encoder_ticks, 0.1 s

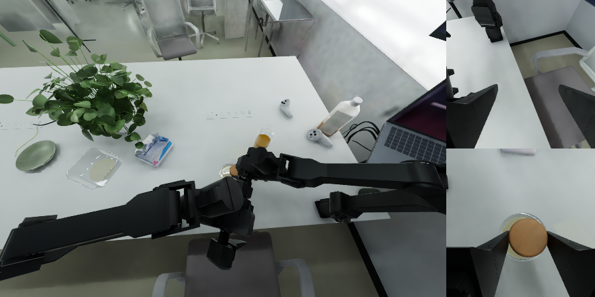R joints 66 87 45 -4 1 -2, 163 49 80, 29 62 -73, 92 -40 3, 45. L joints -81 49 45 -44 20 21, -20 52 187, -25 -68 -69, -94 34 0, 86. Camera -1 114 603, 46 -3 -88, -7 -100 0
2794,3043,2555,2008,2054,2027,45,1124,2607,2564,1553,2280,2285,86

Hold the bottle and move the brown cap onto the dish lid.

2796,3014,2489,2054,2052,2044,1,1124,2607,2564,1553,2280,2285,86
